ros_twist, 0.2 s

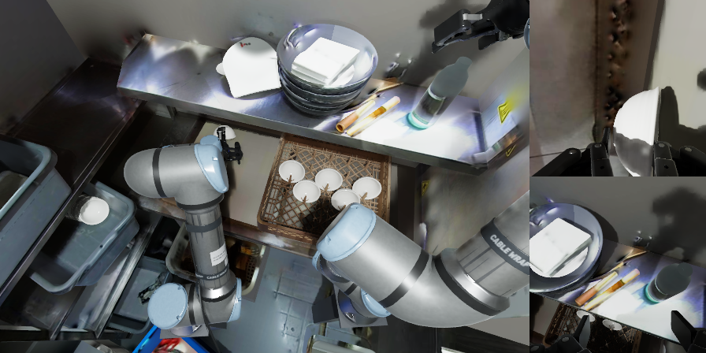R 373 -356 746, 51 -1 -86, 2 -100 3, 88. L 750 188 72, 96 -4 -26, -26 1 -97, 39. Camera -86 38 1063, 51 -3 -86, -5 -100 0

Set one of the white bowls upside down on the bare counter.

right_twist: {linear: {x: 0.000, y: 0.000, z: 0.000}, angular: {x: 0.00, y: 0.00, z: 0.00}}
right_gripper: {position: 0.088}
left_twist: {linear: {x: -0.019, y: 0.000, z: -0.050}, angular: {x: 0.03, y: 0.68, z: -0.02}}
left_gripper: {position: 0.068}
